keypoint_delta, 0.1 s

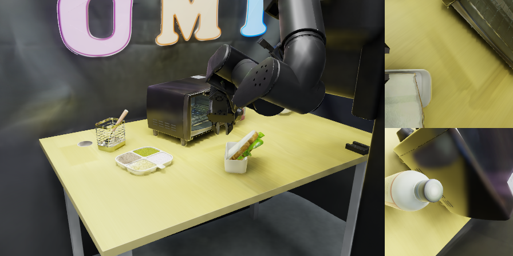R 280 357 1579, -71 71 -2, -3 0 100, 99. L 97 399 1078, 9 82 56, 99 0 -15, 23. Camera 533, 0 34 94, 100 0 0

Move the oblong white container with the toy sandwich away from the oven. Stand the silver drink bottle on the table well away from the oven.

R479523499500499495500499504 L505528507495500500504500499
